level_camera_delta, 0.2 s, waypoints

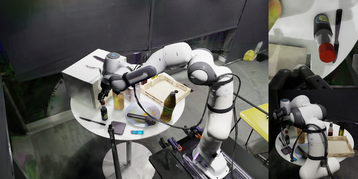R -192 834 942, -24 97 9, -37 -1 -93, 65. Camera 1031, 0 63 78, 100 0 0

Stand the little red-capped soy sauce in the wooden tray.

R498500502500500500499
